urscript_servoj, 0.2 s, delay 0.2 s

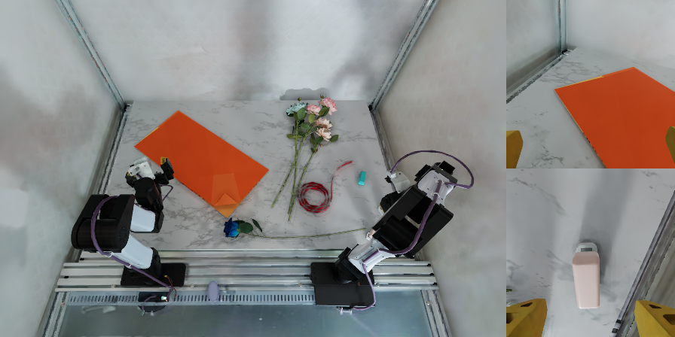R joints -46 92 62 -56 -8 -66, 213 -506 83, 15 3 -99, 31 -95 2, 60. L joints 1 90 10 70 -18 -10, 353 353 124, 94 30 -16, 32 -94 13, 93. Camera -162 -8 967, 51 -1 -86, -1 -100 1
servoj([-0.8073, 1.5987, 1.0848, -0.9698, -0.1371, -1.1459]) # right
rq_move(92) # right
servoj([0.0127, 1.5656, 0.1761, 1.2265, -0.3199, -0.1700]) # left
rq_move(0) # left

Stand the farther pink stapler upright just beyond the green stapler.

servoj([-0.8199, 1.5888, 1.0440, -0.9681, -0.1564, -1.1709]) # right
rq_move(91) # right
